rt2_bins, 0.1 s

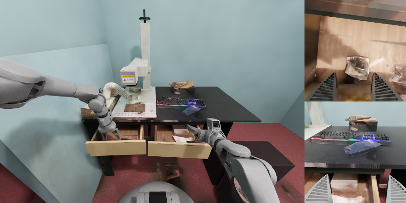R 423 -270 9, 91 0 -41, 0 -100 0, 119. L 430 311 -112, 14 -1 -99, 11 -99 3, 76. Base. Camera -121 26 510, 87 0 -50, 0 -100 0

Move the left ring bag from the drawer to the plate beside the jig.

0 128 128 128 128 128 128 3 129 128 126 128 128 128 90 128 128 128
